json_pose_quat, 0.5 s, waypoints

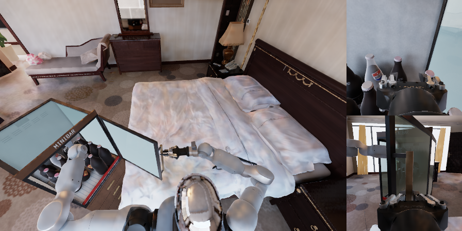R 388 152 419, -2 99 -14, 100 2 0, 17. L 484 870 350, 49 70 -52, 83 -56 3, 56. Camera -68 73 1261, 70 0 -72, 1 -100 1
{"right": {"position": [0.388, 0.152, 0.419], "rotation": [0.468, -0.528, -0.540, -0.459], "gripper": 0.017}, "left": {"position": [0.484, 0.870, 0.350], "rotation": [0.219, -0.765, -0.415, -0.440], "gripper": 0.056}}

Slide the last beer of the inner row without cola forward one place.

{"right": {"position": [0.392, 0.149, 0.420], "rotation": [0.465, -0.530, -0.538, -0.462], "gripper": 0.000}, "left": {"position": [0.484, 0.918, 0.335], "rotation": [0.230, -0.769, -0.426, -0.418]}}
